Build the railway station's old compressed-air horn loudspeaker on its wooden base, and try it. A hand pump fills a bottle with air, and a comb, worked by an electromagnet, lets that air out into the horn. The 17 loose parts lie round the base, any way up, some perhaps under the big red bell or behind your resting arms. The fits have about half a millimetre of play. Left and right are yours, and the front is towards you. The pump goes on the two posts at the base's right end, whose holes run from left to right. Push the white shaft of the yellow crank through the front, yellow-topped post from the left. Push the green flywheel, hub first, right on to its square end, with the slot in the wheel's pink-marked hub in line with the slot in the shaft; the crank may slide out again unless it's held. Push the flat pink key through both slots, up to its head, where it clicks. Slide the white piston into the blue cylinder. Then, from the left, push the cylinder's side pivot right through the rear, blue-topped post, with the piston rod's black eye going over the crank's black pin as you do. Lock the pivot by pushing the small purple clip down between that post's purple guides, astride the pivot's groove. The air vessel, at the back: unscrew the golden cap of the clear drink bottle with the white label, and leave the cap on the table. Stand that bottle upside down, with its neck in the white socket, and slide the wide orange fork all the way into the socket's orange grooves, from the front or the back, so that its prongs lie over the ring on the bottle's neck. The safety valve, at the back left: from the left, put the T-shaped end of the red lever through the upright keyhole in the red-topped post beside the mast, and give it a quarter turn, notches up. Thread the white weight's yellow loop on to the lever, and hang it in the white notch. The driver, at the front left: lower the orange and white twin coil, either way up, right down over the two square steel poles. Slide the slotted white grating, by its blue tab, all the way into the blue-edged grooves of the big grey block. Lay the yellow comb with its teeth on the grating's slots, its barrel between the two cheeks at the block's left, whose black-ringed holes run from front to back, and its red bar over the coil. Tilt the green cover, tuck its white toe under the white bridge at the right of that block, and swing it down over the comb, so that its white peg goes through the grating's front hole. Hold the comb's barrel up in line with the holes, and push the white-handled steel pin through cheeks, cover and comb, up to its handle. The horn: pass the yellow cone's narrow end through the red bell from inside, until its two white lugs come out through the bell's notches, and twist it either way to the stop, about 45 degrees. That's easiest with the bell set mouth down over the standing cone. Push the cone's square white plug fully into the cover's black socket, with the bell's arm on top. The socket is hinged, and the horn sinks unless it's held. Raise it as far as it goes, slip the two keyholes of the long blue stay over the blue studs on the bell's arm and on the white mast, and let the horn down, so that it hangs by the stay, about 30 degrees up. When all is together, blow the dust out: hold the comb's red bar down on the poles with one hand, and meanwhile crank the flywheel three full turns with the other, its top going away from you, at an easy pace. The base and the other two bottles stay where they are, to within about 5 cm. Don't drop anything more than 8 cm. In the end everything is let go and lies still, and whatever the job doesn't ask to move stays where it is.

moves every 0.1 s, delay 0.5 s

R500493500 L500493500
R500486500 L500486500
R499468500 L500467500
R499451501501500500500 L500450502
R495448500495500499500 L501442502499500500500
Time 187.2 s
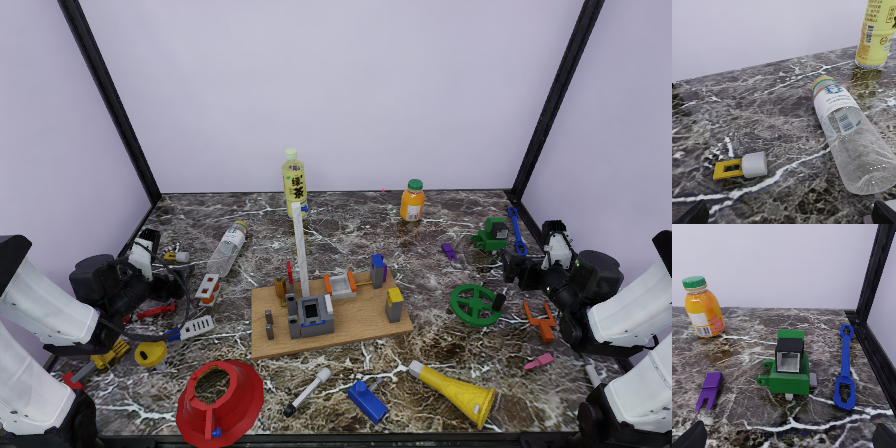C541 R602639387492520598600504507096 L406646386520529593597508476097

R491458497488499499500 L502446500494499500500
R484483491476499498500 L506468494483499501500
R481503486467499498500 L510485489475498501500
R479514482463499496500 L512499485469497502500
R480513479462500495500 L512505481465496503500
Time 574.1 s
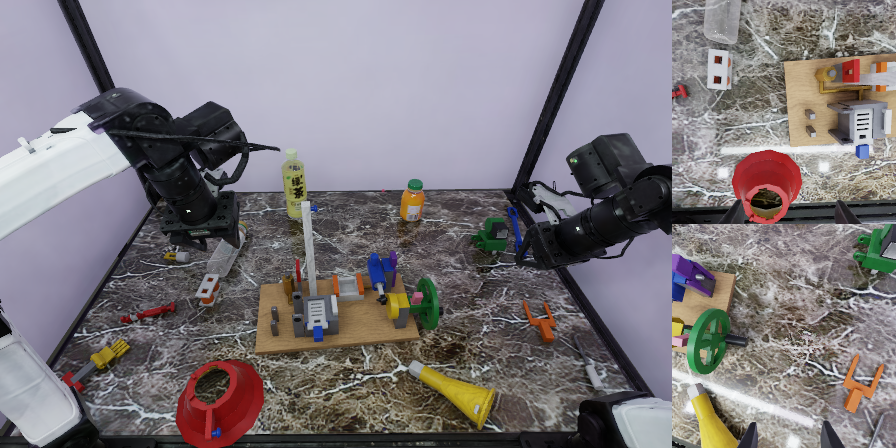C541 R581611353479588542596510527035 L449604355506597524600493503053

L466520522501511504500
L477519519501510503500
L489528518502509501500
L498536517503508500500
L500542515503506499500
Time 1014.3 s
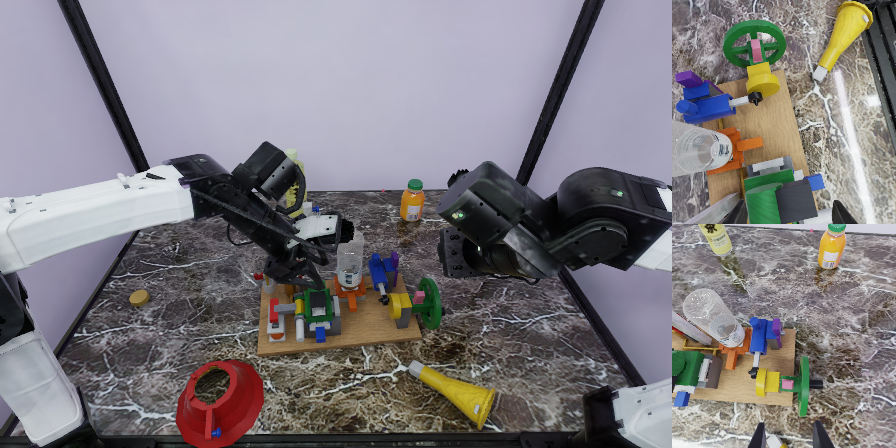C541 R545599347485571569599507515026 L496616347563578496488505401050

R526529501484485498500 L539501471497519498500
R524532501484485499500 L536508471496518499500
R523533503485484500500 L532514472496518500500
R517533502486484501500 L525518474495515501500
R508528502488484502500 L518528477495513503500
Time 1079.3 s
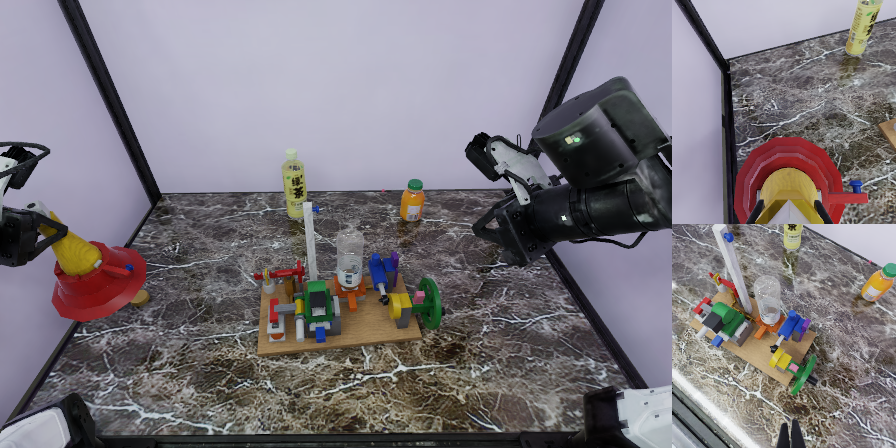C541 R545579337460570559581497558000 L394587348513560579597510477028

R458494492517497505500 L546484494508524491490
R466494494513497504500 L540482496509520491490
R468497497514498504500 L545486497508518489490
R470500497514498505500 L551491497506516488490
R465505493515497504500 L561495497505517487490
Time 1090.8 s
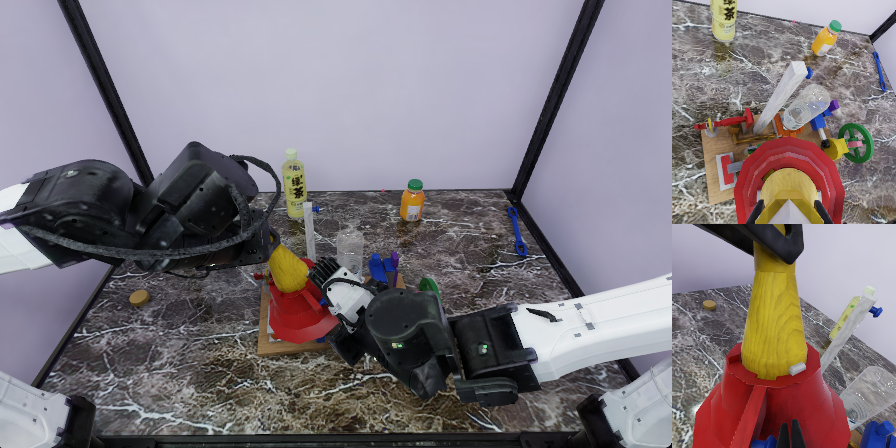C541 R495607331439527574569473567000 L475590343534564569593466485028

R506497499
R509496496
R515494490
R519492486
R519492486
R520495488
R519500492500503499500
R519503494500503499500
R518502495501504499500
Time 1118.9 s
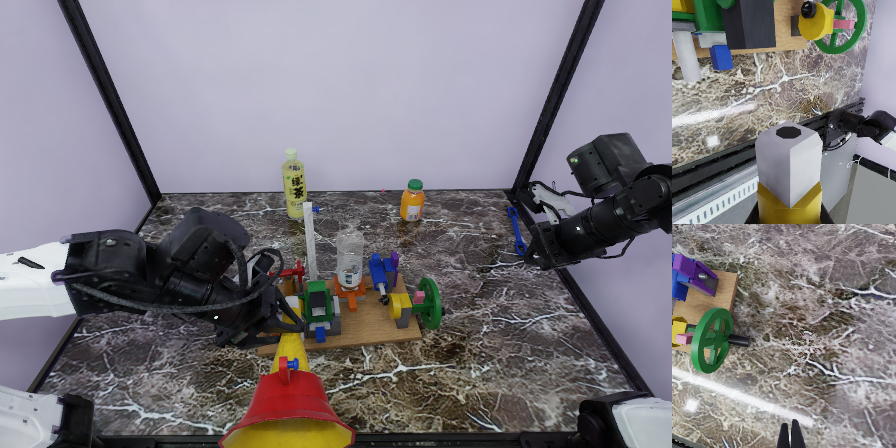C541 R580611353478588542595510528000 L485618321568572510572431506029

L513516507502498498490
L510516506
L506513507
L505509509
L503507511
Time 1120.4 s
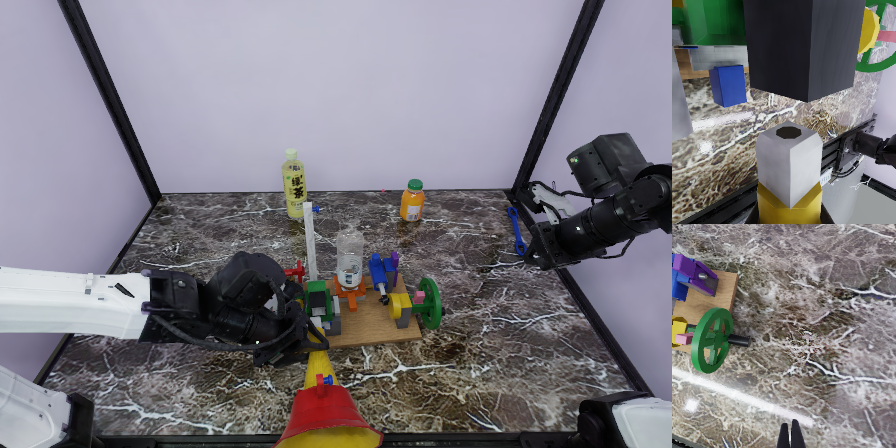C541 R580611353478588542595510528000 L493636326569571513571430509029

L501500502
L502498501
L502497500
L502497501
L502497501
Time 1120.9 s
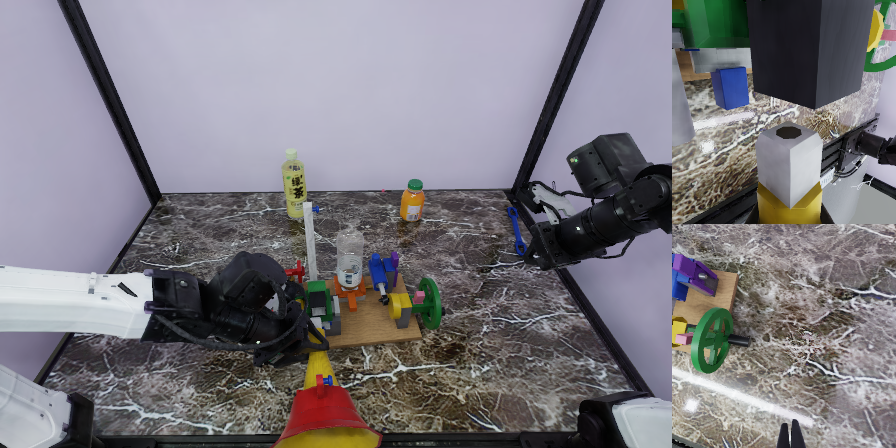C541 R580611353478588542595510528000 L493637326569572512571430509029

L502497501
L501497501
hold
hold
hold
L500498502
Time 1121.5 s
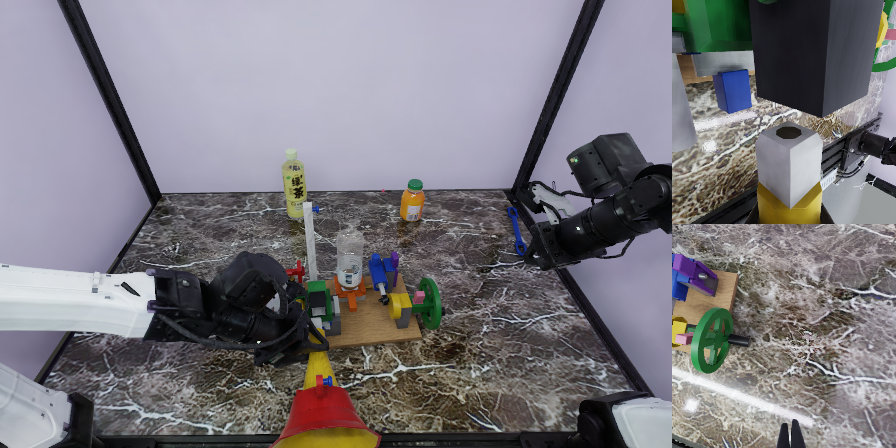C541 R580611353478588542595510528000 L493638326569572512572431508029

L499496504498500500490
L499494506497499499490
L498494508496499500490
L496499504496500501490
L495503501497501502490
L495506498497501503490
L495507497498501504490
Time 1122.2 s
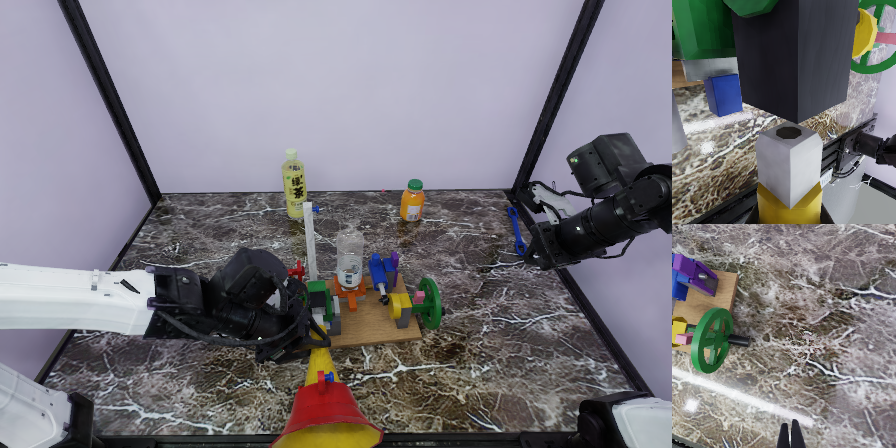C541 R580611353478588542595510528000 L494636327570571512570429508029

L495507498498500504490
L495507498499500504490
L495506498499500503490
L496506498499500503490
L497505499
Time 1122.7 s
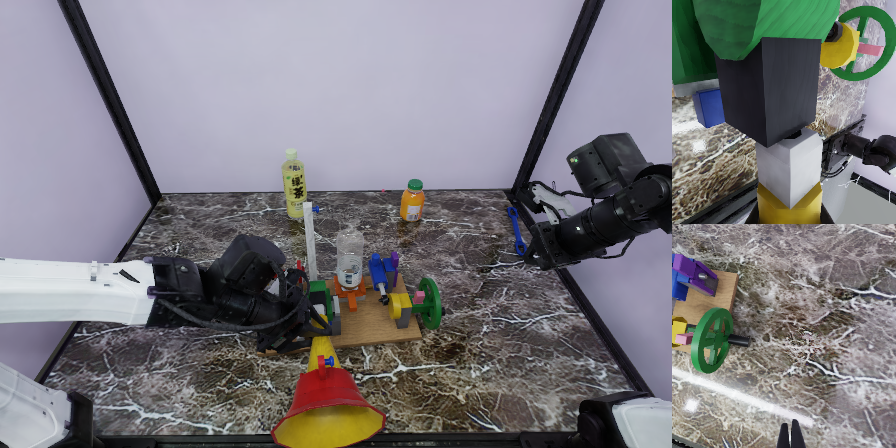C541 R580611353478588542595510528000 L495633330572569511568427510029

L498504499
L498502500
hold
hold
hold
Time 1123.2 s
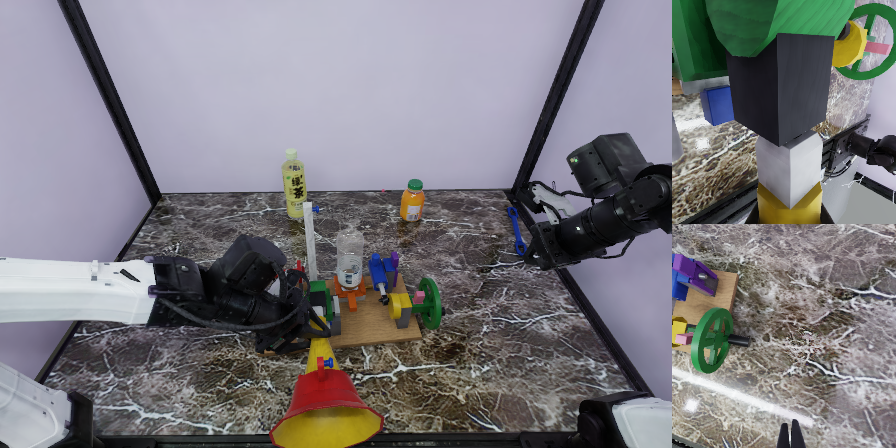C541 R580611353478588542595510528000 L494634329570570511570429510029

L501499502
L502497504
L502497504
L503497503
L502498502
L502498501
L502498501
L502498502
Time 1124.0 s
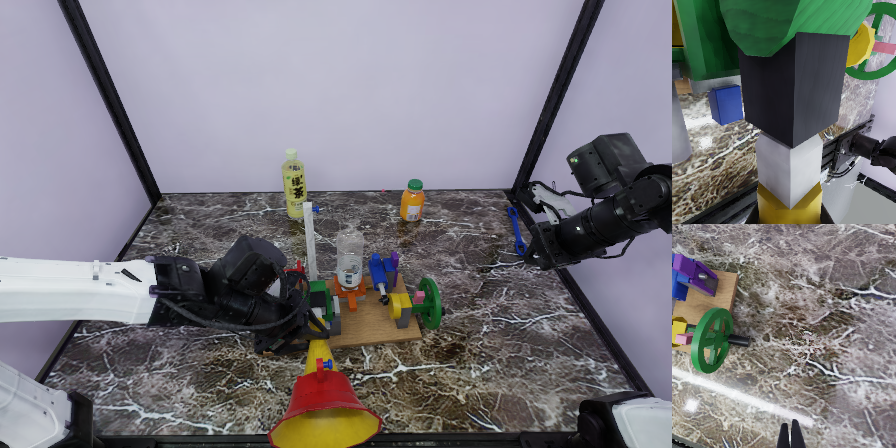C541 R580611353478588542595510528000 L493635330569572510571430511029

L502498502
L502497501
L502498501
L501498501
L501498501
L501498501
L501498501
hold
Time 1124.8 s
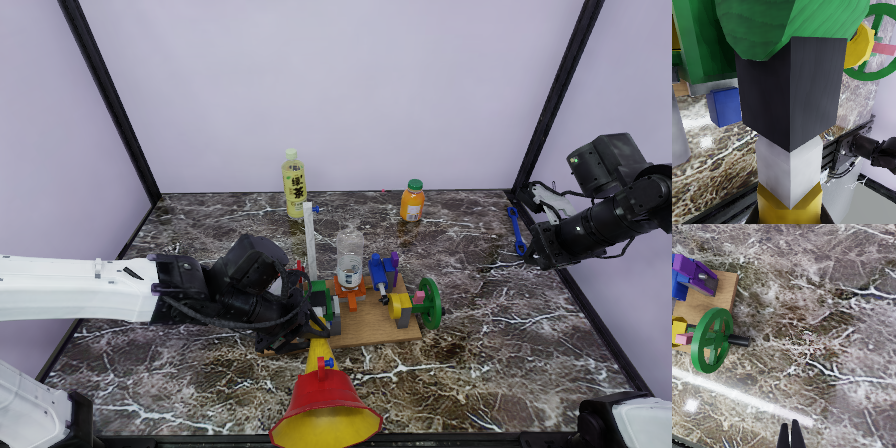C541 R580611353478588542595510528000 L494635330569572510571430511029

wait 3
L500500502500499499490
L501500504
L501500505500498499490
L501500507
L501500508
L501500510501497499490
L501499511501496500490
L500499512502496500490
L500500512502496500490
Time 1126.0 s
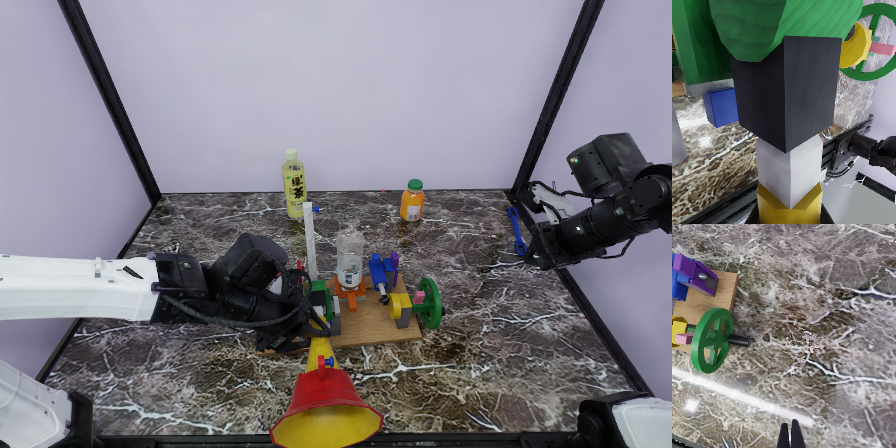C541 R580611353478588542595510528000 L494634330569571510571430511029

L499500512502496500490
L499500511502496500490
L499500511502496500490
L499500511502496500490
L499500511502496500490
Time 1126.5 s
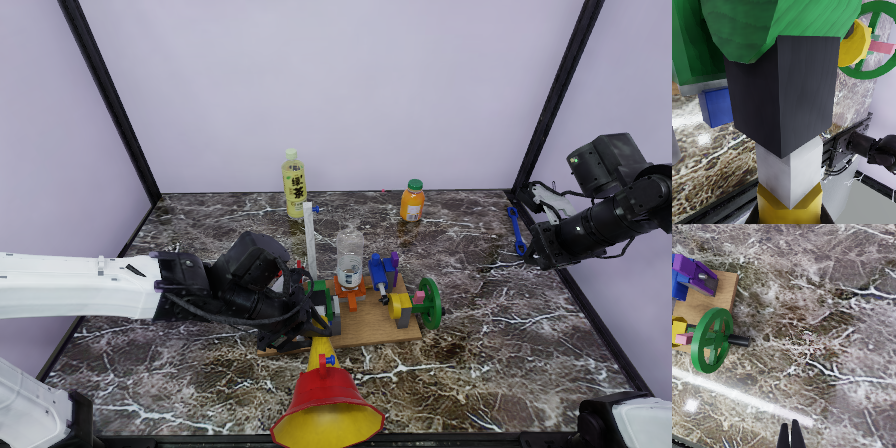C541 R580611353478588542595510528000 L494634330570571508570430511029

L499500511502496500490
L499500511503496500490
L499500511503496500490
L499500510503496500490
L499500510503496500490
L499500510503496500490
L499500510503496500490
L499500510502496500490
L499500510502496500490
L499500510503496500490
L499500510503496500490
L498500510502497500490
L498500509502497501490
L498500508502498502490
L497501507502499503490
L497501506502500504490
L496502505502501504490
L496503505502502503490
L495503503502502502490
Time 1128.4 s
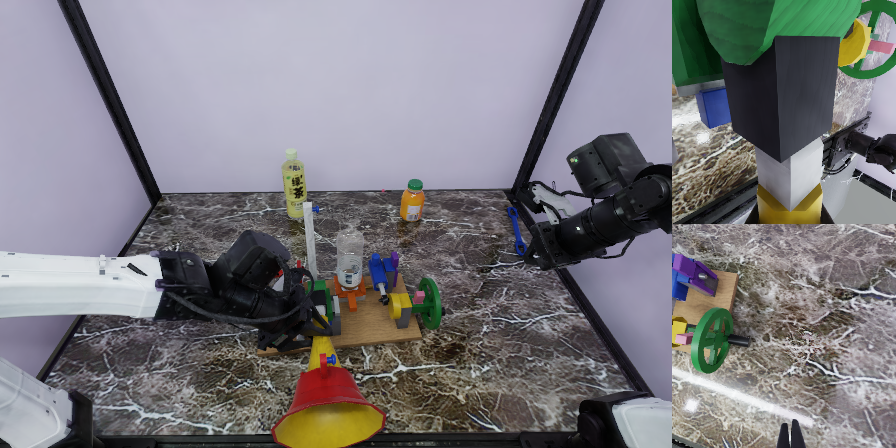C541 R580611353478588542595510528000 L495634330570571507570430512029

L496502497502503500490
L497502497502502498490
L497502497502502496490
L497502497502502495490
L497501497502502495490
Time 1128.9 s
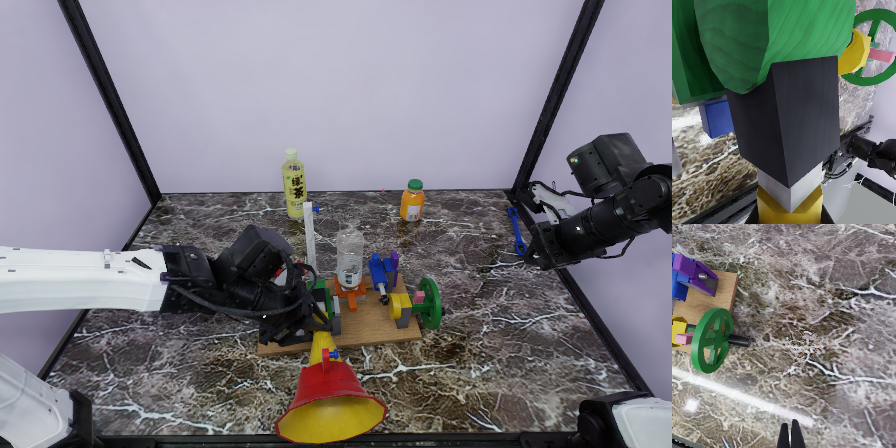C541 R580611353478588542595510528000 L495634332569572508571431512029

L497500496502502496490
L497499493501502499490
L498498491501503501490
L498498491501503501490
L498498491501503502490
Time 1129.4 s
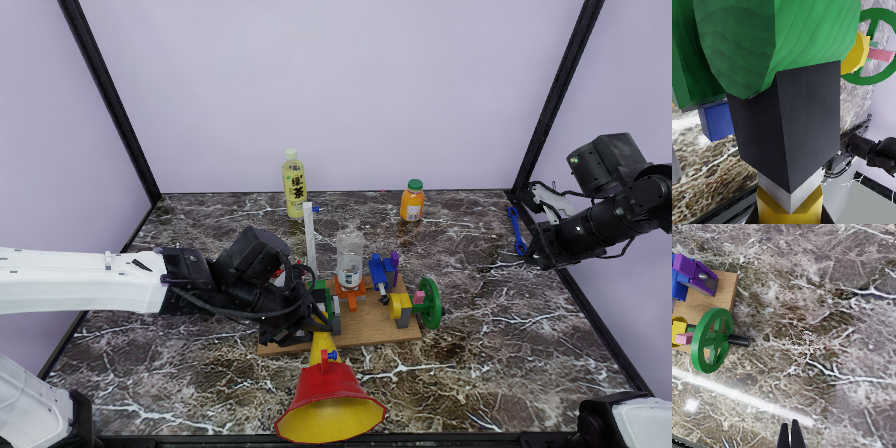C541 R580611353478588542595510528000 L495635333570571508570429511029

L498498491501503502490
L498498491501503502490
L498498491501503502490
L498498491501503502490
L498498492
L498497492
L499497493
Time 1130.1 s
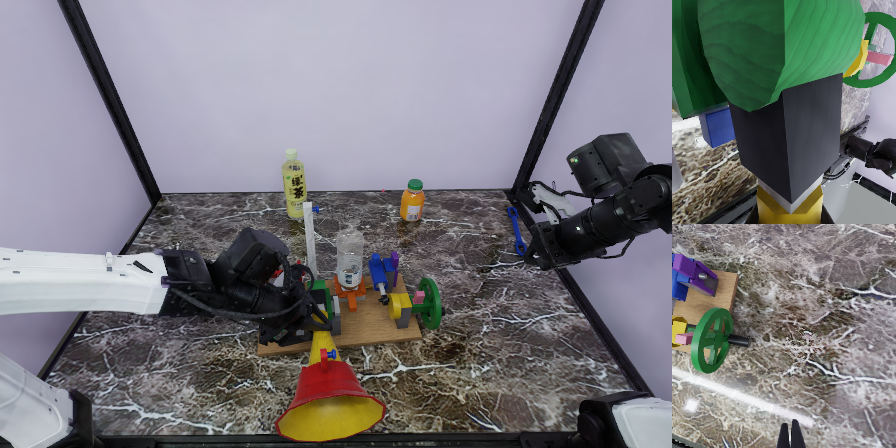C541 R580611353478588542595510528000 L495635333571570509569429511029

L499497494
L498497495
L498498496
L499499496
L500500496
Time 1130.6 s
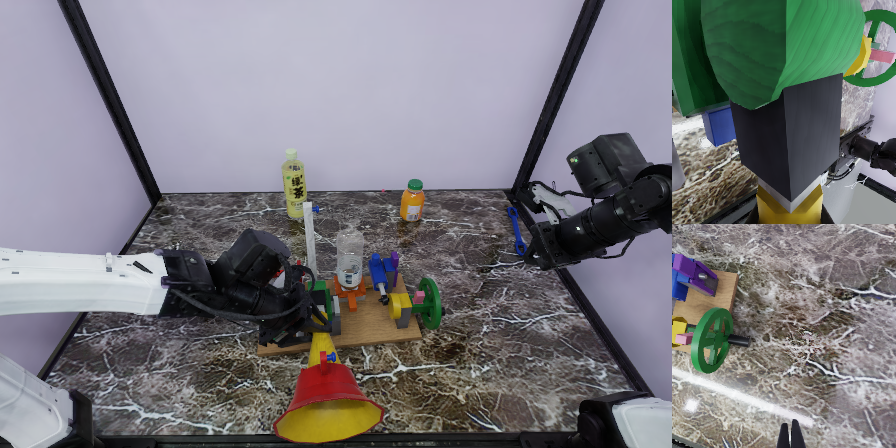C541 R580611353478588542595510528000 L494635333570571509571430509029

L500500496
L500500497
L500500497
L500500497
L500501498
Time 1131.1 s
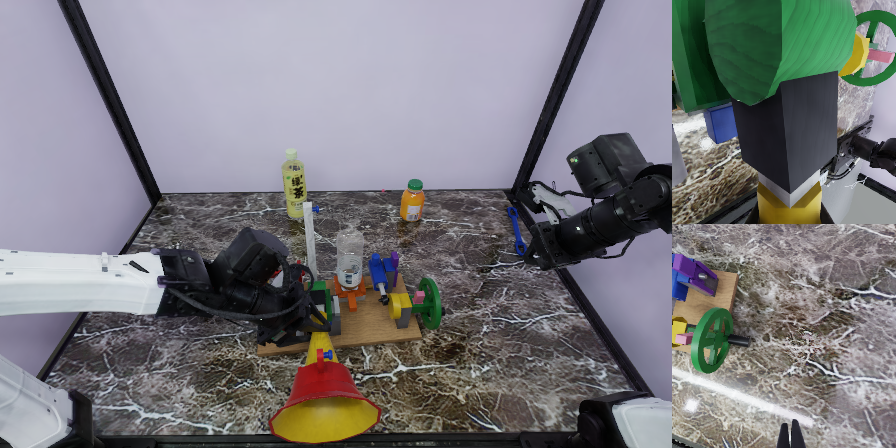C541 R580611353478588542595510528000 L494635333569571509571430509029

L500501498
L500501498
L500501498
L500501498
L500501498
L500501498
L500501498
L500501498
L500501498
L500500498
L500499498
L498499499499500499490
L496499501
L496499503499499499490
L497500505
L498500506499498499490
L498500507
L498500507
L498500507
L498500507
L499500506
L499500506
L499501506
L499501506
L499501506
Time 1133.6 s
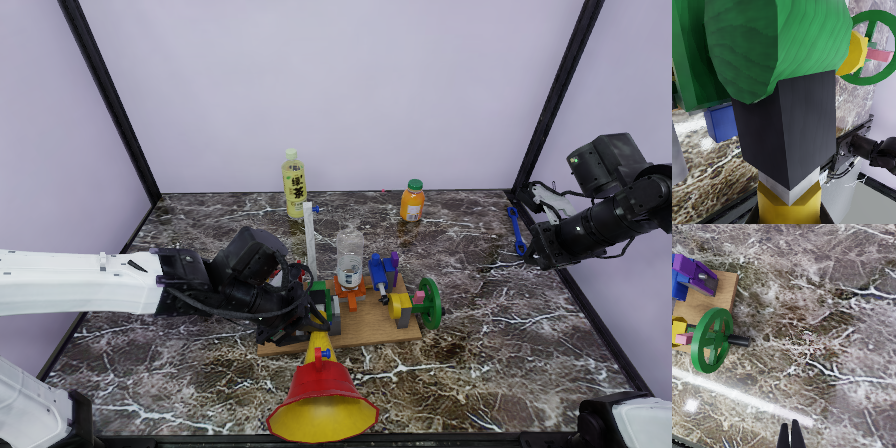C541 R580611353478588542595510528000 L494634333570571509571430509029

L499501506501497501490
L500501506501497501490
L500501505
L500501504
L500501504
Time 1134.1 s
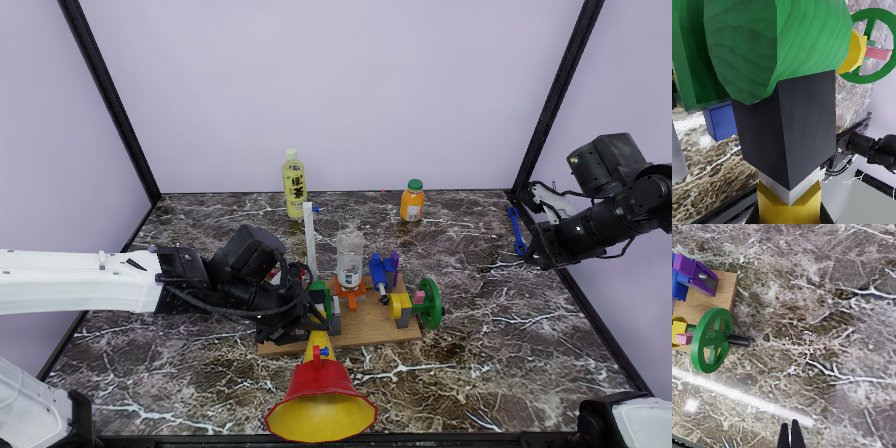C541 R580611353478588542595510528000 L493634333570571508570429509029

L500501504
L500501504
L500501504
L500501504
L500501504
L500501504
L500501503
L500502503
L500502503
L500502503
L500502503
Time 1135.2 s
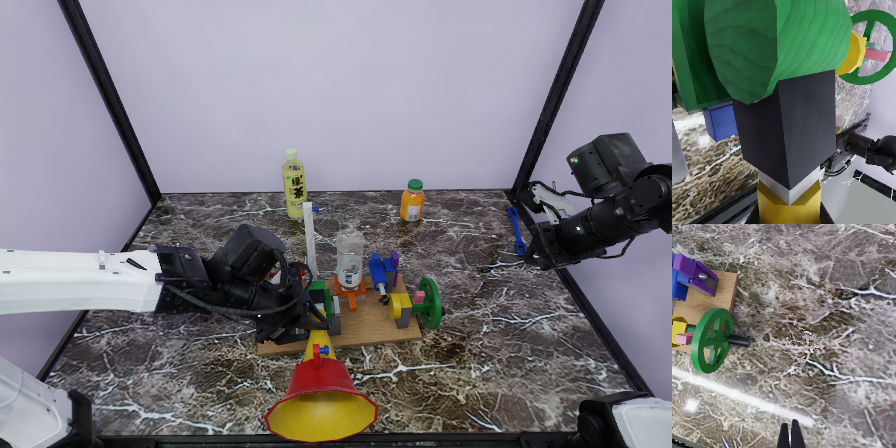C541 R580611353478588542595510528000 L493634333570571508570429510029

L500502503
L500502503
L500502502
L500501502
L499501502
L499501502
L499501502
L499501504
L499501506501499501490
L499501509502499501490
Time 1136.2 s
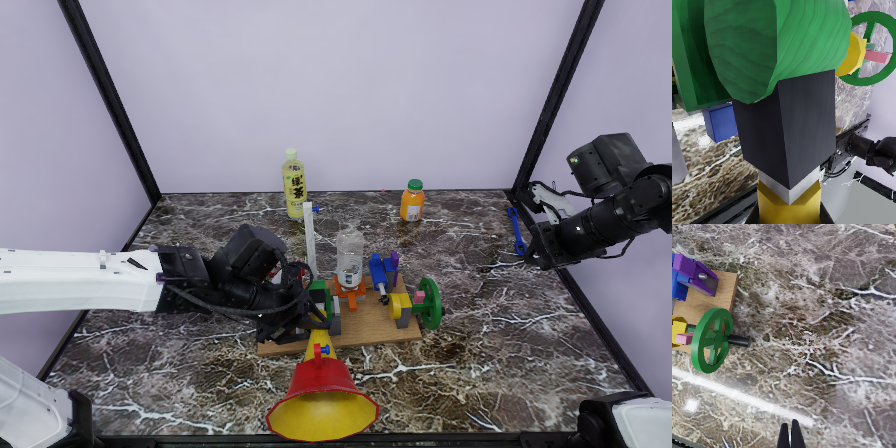C541 R580611353478588542595510528000 L494634333570571508570429510029

L498501511503499502490
L497500512503499502490
L497498514503499501490
L497496516
L497497516502498500490
L497496517503498499490
L497496516503498499490
L498496516503498499490
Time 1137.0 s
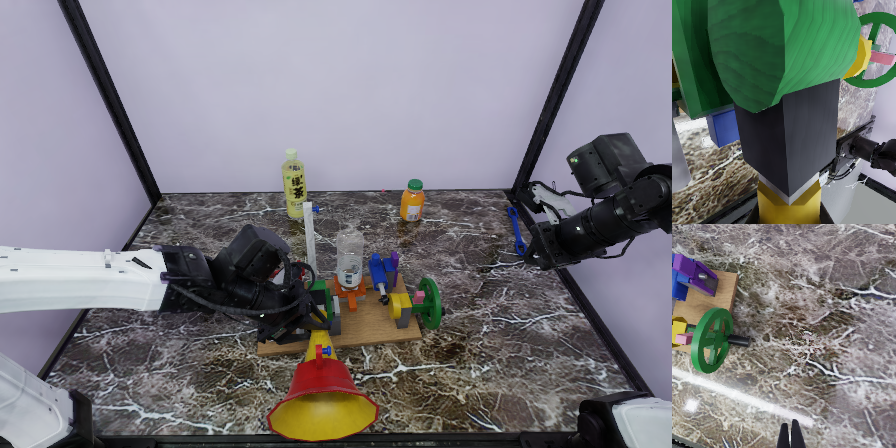C541 R580611353478588542595510528000 L494635334569572508571431510029

L498496516503498499490
L498496516502498499490
L498496516502497499490
L498496516502497499490
L498496516503497498490
L498496516503497498490
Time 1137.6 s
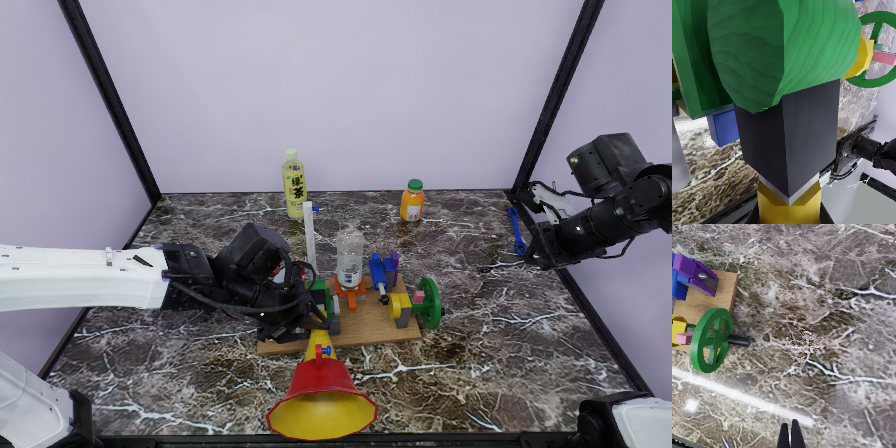C541 R580611353478588542595510528000 L493635334568573508572431509029

L498496515503497498490
L498496515503497498490
L498496516503497498490
L498496516503497498490
L498496515503497498490
L499496513503498498490
L500496510503498498490
L500496509503498498490
L500497507503498498490
L500497505503498498490
L500497506503498498490
L500497506503498498490
L500497506503498498490
L500497506503498498490
L500497506503498498490
L500497506503498498490
L500497506503498498490
L500497506503498498490
L500497506503498498490
L500497506503498498490
L500497506503498498490
L500497506503498498490
L500497506503498498490
L500497505502498498490
L500497505502497498490
L501497505501496498490
L501498505500495497490
L501498505499495497490
L502498505499495497490
L502498505499495497490
L501498505500496498490
L500499507500496498490
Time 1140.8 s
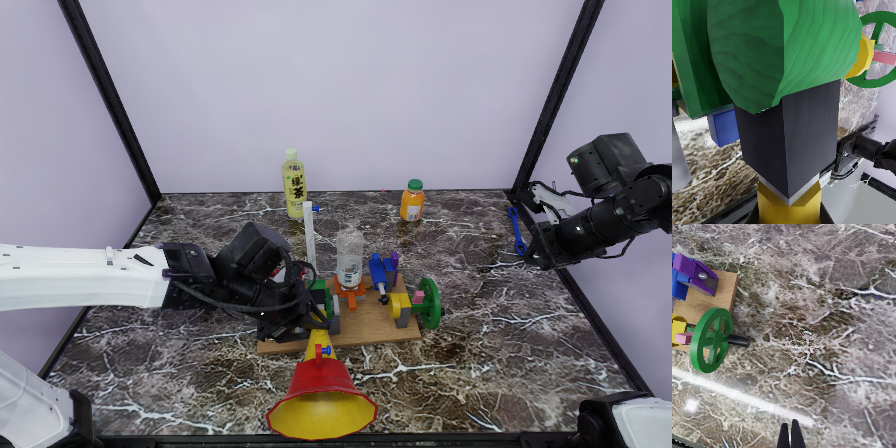C541 R580611353478588542595510528000 L493635334568573508572432509029

L499499509500497498490
L499499509500498498490
L499499509
L499499508
L499498506
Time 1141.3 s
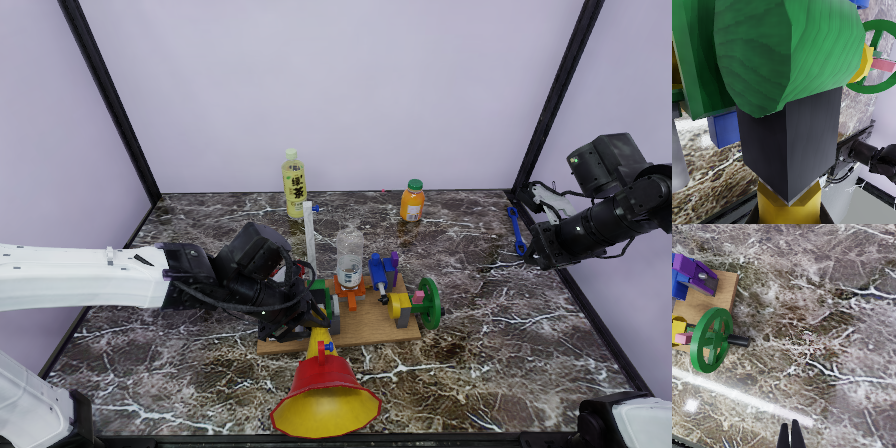C541 R580611353478588542595510528000 L494635335568573509572431513029

L499498505
L499498505
L499499504
L499499504
L499499503
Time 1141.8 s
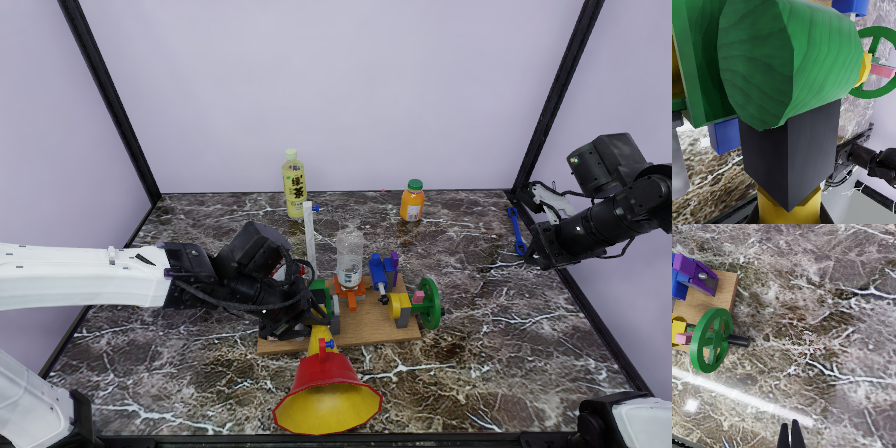C541 R580611353478588542595510528000 L494635336568572510571431513029

L499499503
L499499503
L499499503
L499499503
L499499502
L499499502
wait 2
L499499502
L499499502
L499499503499501498490
L499499504
L499499504
L500499504
L500499504
L500499504
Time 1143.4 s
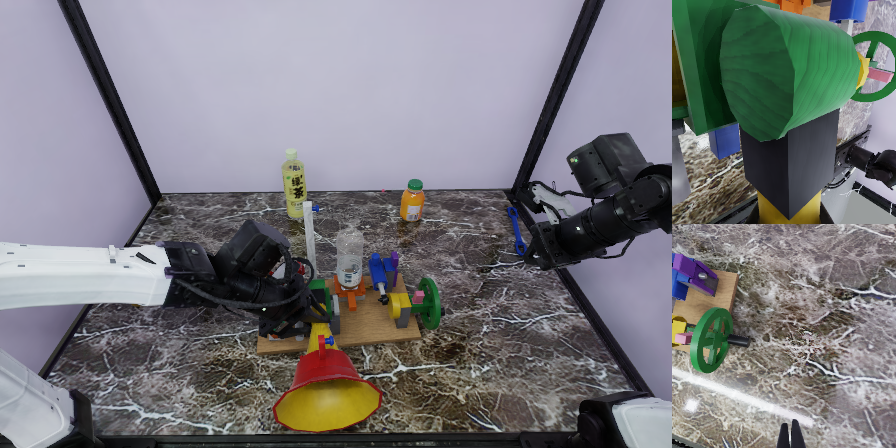C541 R580611353478588542595510528000 L493635337569572511571431514029

L500499504
L500499504
L500499504
L500499504
L500499504
L500499504
L500499504
L500499504
L500499504
R503503505499501499535 L500499504
R507506511499502499535 L500499504
R513512523498505499527 L500499504
R518516533498506498500 L500499504
R516515533499505499500 L500499504
R517514536499505499500 L500499504
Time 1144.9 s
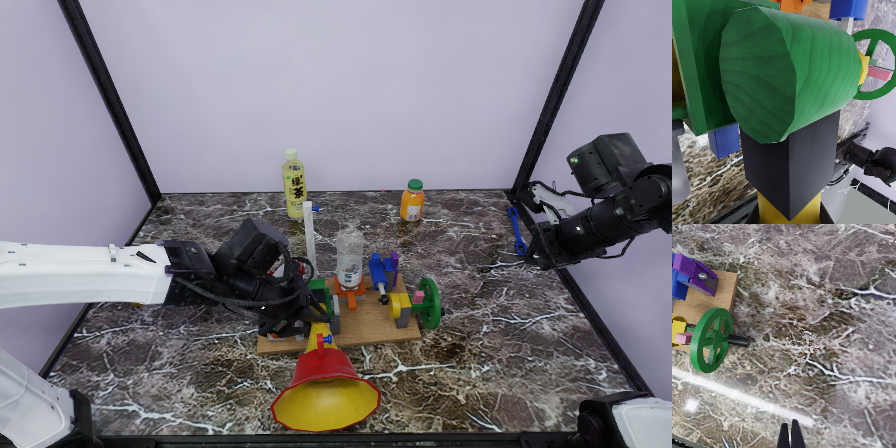C541 R580611353478588542595510528003 L493635337569572509570430514029

R517512537500505499500 L500499504
R518512540500505499500 L500499504
R519512543501505499500 L500499504
R520511544502506498500 L500499504
R521510543502506498500 L500499504
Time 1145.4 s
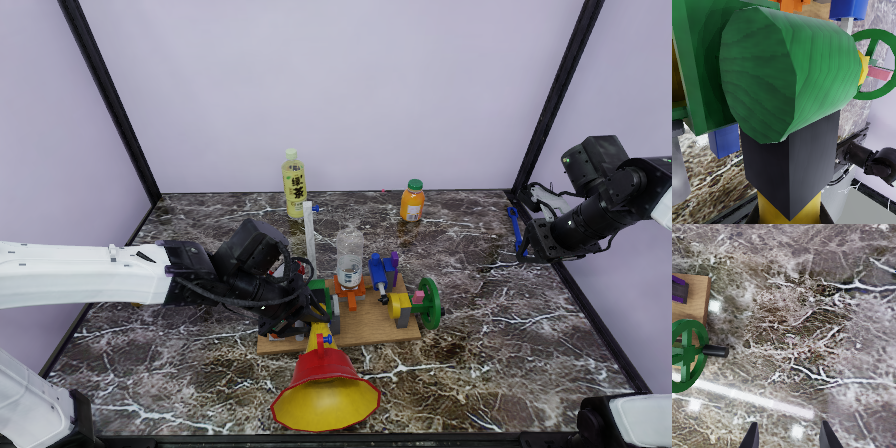C541 R586618360483591538598510520034 L493635337569572509570430514029

R522510543501506497500 L500499504
R524511543501507497500 L500499504
R524511542500507497500 L500499504
R524513542500507497500 L500499504
R524513542499508497500 L500499504
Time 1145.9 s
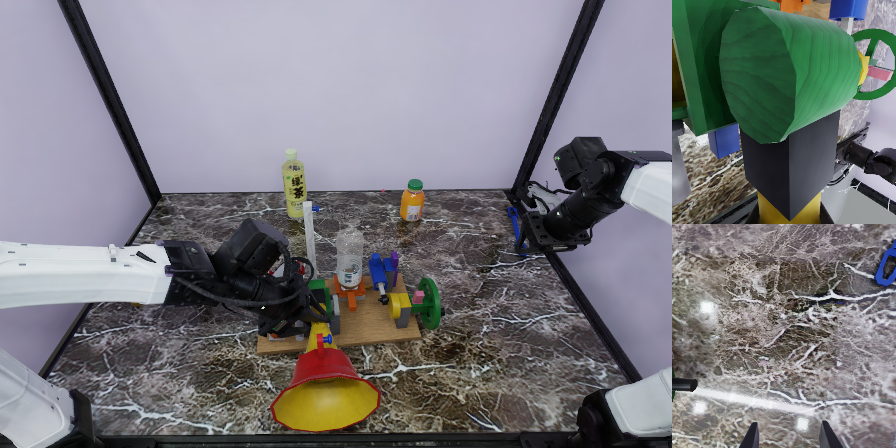C541 R593626373487593534599510510034 L493635337569572509570430514029

R524514540499508496500 L500499504
R525514539499509496500 L500499504
R526515539499509497500 L500499504
R526514538499510497500 L500499504
R526515538498510497500 L500499504
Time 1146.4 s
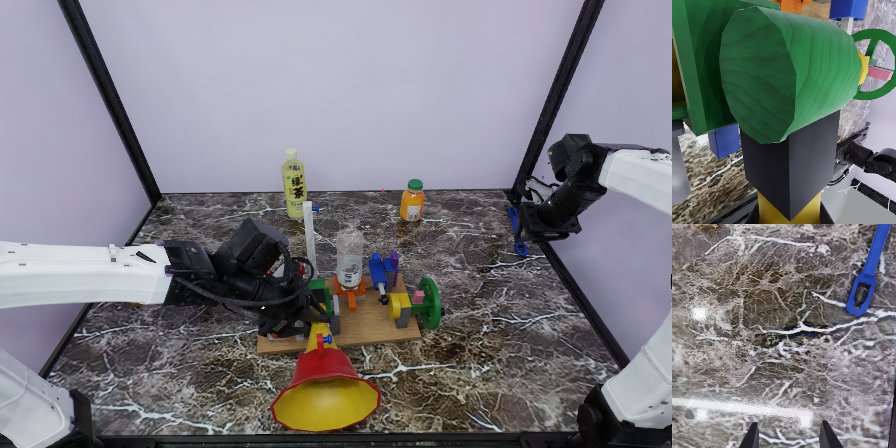C541 R601632388492595531600508502034 L493635337569572509570430514029

R526516537497510497500 L500499504
R525516534496510497500 L500499504
R524519530495510497500 L500499504
R522519523494509497500 L500499504
R519518518494508498500 L500499504
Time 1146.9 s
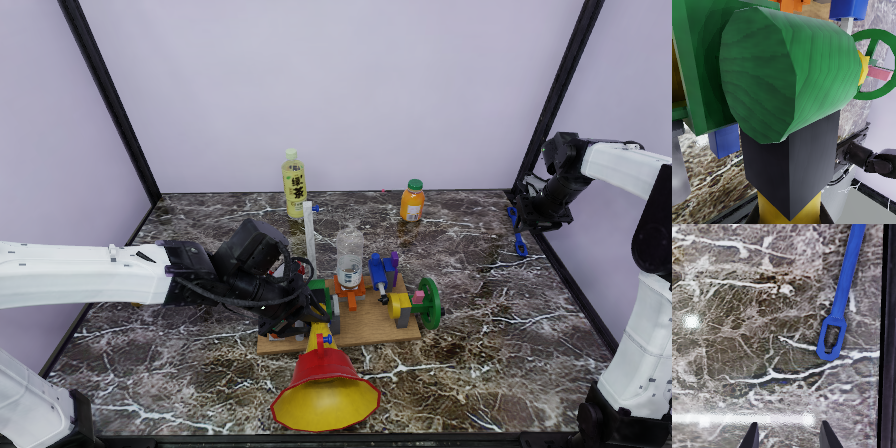C541 R609639403496596529600506494034 L493635337569572509570430514029

R515514511494507498500 L500499504
R512513506495506498500 L500499504
R510512503496505498500 L500499504
R508512502496504499500 L500499504
R508511502497503499500 L500499504
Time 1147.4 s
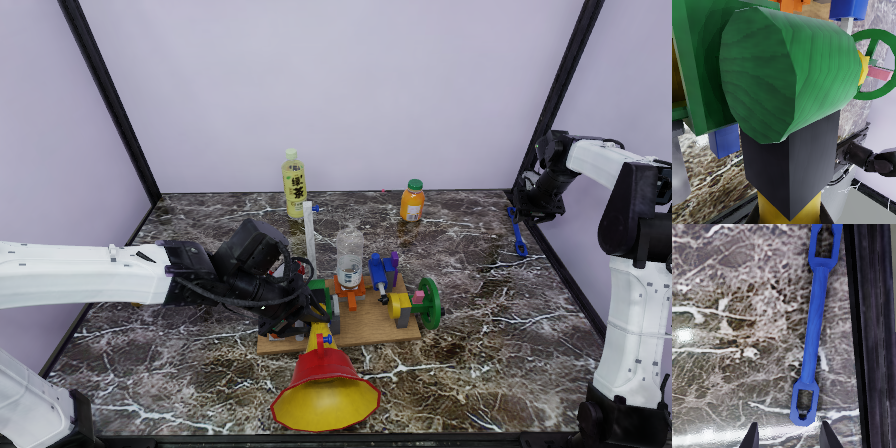C541 R617646418501596528599503484034 L493635337569572509570430514029

R508510502497503499500 L500499504
R507508500497503499500 L500499504
R507508500498503499500 L500499504
R505509499498503499500 L500499504
R505509498498502499500 L500499504
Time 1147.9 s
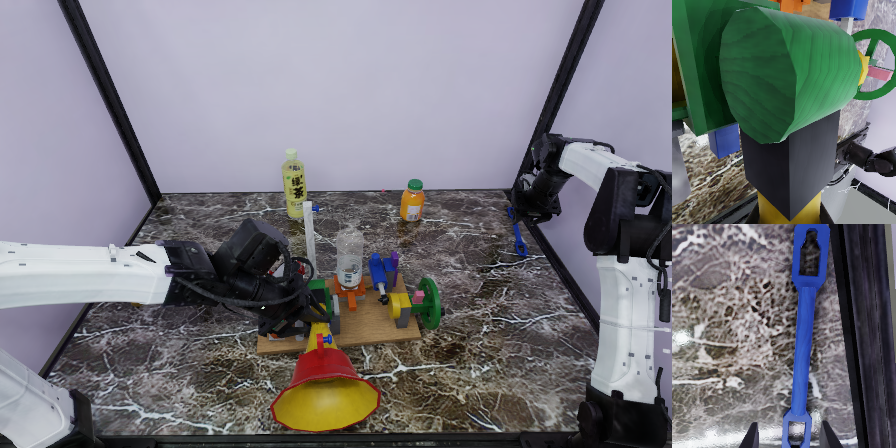C541 R620651423503597525598502480034 L493635337569572509570430514029

R505508498498502499500 L500499504
R505508498498502499500 L500499504
R505508498498502499500 L500499504
R505507499498502499500 L500499504
R505506499498502499500 L500499504
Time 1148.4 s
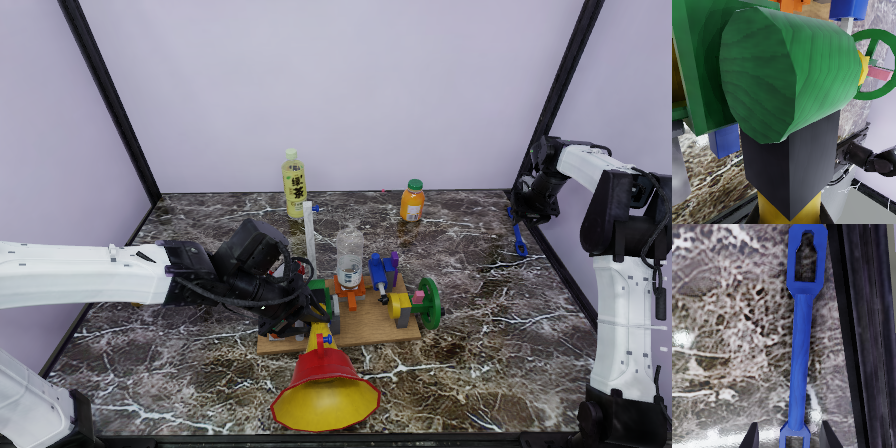C541 R621653424503597524598502479034 L493635337569572509570430514029

R504505499 L500499504
R503501500 L500499504
R502496500 L500499504
R501495500 L500499504
R500497499 L500499504
R499498498 L500499504
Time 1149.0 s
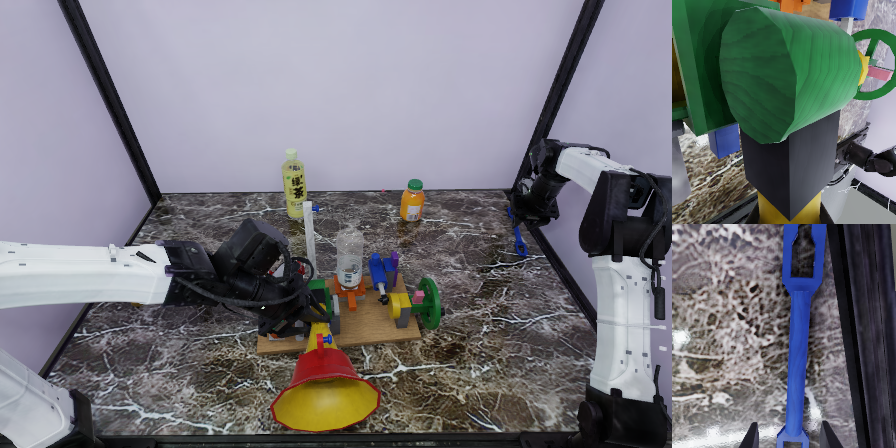C541 R621656423504597522598501478034 L493635337569572509570430514029

R499498499 L500499504
R499498499 L500499504
R499498499 L500499504
R499498500 L500499504
L500499504
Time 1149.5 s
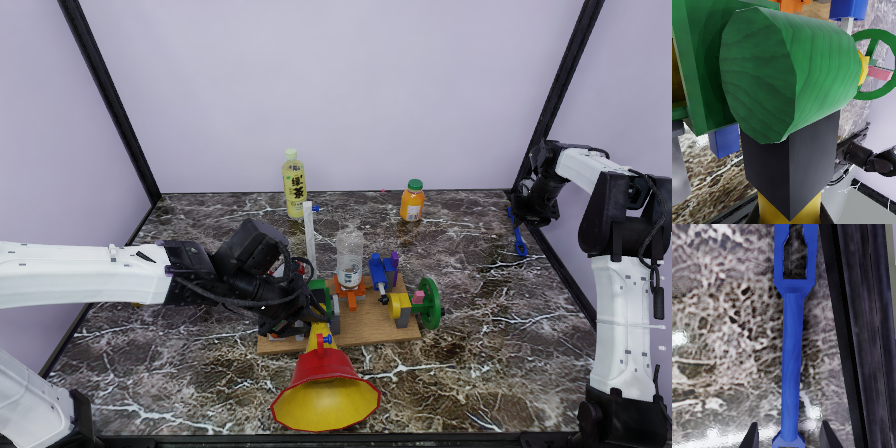C541 R622656424505597522597501477034 L493635337569572509570430514029

L500499504
L500499504
L500499504
L500499504
R500501501 L500499504
R500504502501500499500 L500499504
R501510503 L500499504
R501514504 L500499504
R501517504 L500499504
R501517503 L500499504
R501518503 L500499504
R501521503 L500499504
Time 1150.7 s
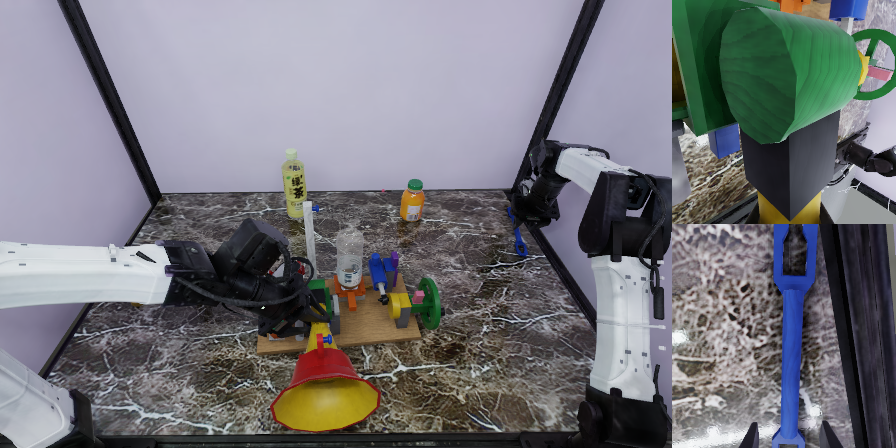C541 R622656423505597522597500477034 L493635337569572509570430514029

R501523502 L500499504
R501525502 L500499504
R501525500 L500499504
R501524500 L500499504
R501521500 L500499504
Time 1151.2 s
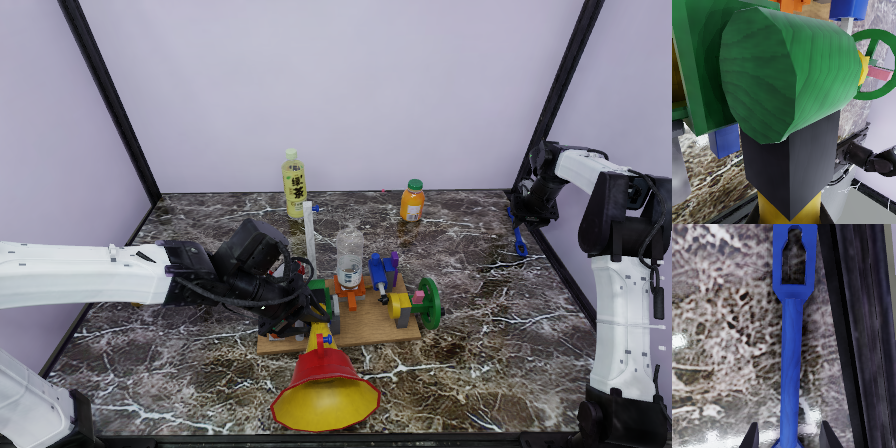C541 R622657424505597524597500477034 L493635337569572509570430514029

R501519500 L500499504
R500519499 L500499504
R500518499 L500499504
R500517499 L500499504
R500516498 L500499504
